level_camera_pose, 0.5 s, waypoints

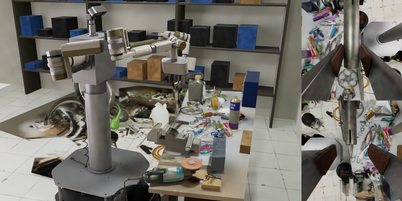R 158 550 1814, 13 93 35, 94 0 -35, 65. L 199 582 1936, -14 91 -40, -94 0 34, 30. Camera 867, 0 34 94, 100 0 0
R540637704513593535594500465065 L550645734486591460406500534030

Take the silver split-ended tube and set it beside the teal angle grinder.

L545637722487591460406501534000
